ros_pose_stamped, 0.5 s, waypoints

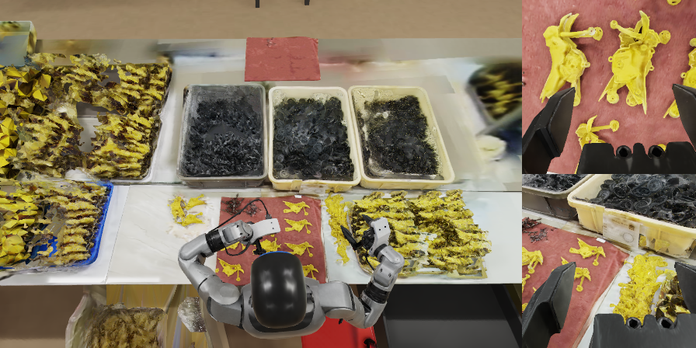R 242 -273 191, 87 40 -30, 39 -92 -8, 84. L 242 36 71, 9 -37 -92, -97 -22 0, 83. Camera -102 47 1148, 50 -3 -87, -7 -100 -1
right_pose: {position: {x: 0.2423, y: -0.2727, z: 0.1907}, orientation: {x: -0.794, y: -0.138, z: -0.573, w: 0.152}}
right_gripper: {position: 0.0840}
left_pose: {position: {x: 0.2416, y: 0.0363, z: 0.0706}, orientation: {x: 0.767, y: -0.611, z: 0.154, w: 0.120}}
left_gripper: {position: 0.0830}

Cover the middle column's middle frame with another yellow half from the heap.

right_pose: {position: {x: 0.2423, y: -0.2725, z: 0.1908}, orientation: {x: -0.793, y: -0.139, z: -0.573, w: 0.153}}
left_pose: {position: {x: 0.2489, y: 0.0490, z: 0.0950}, orientation: {x: 0.765, y: -0.613, z: 0.151, w: 0.128}}
left_gripper: {position: 0.0840}
